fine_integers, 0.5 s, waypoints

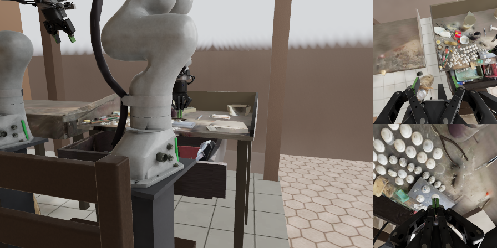R 525 -146 51, 0 0 -100, 78 -63 0, 3. L 348 359 396, 49 2 -87, 0 -100 -2, 88. Camera -576 -656 261, 90 39 -21, 40 -92 0
52498,-14582,5120,28329,13561,-21,343,34833,35901,39588,-30159,69,-7889,8759

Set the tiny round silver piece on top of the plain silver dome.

52393,-14565,4264,28302,13577,-99,21,34831,35903,39590,-30158,69,-7889,8760
